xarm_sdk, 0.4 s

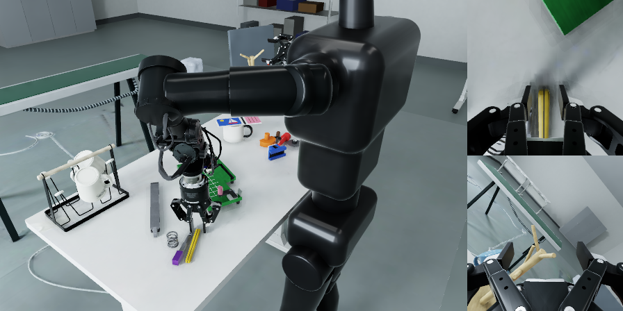R 510 -477 315, 99 16 -2, 12 -69 72, 87. L 265 251 14, -2 -1 -100, -88 -47 2, 35. Camera -257 801 704, 50 -69 -52, -81 -59 0
right.set_servo_cartesian([510.1, -476.8, 314.5, 91.5, -44.3, 97.9])
right.set_gripper_position(850)
left.set_servo_cartesian([265.5, 250.7, 14.0, 178.9, 0.0, -62.0])
left.set_gripper_position(338)

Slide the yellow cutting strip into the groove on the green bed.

left.set_servo_cartesian([265.8, 250.6, 12.5, 179.0, 0.0, -62.1])
left.set_gripper_position(330)
